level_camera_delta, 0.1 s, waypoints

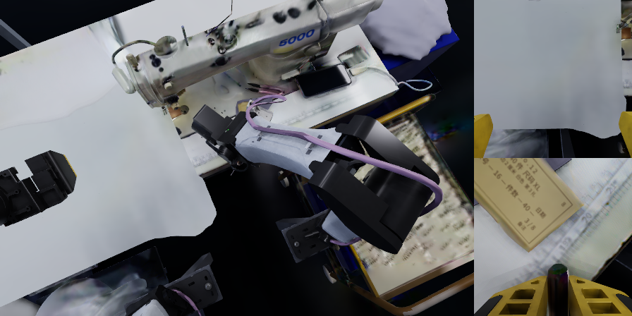R 28 691 190, 15 95 27, 90 -2 -44, 14. L -302 391 51, -18 90 40, 91 0 41, 94. Camera 704, 0 98 22, 100 0 0

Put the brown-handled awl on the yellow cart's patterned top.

R499456499500501501494
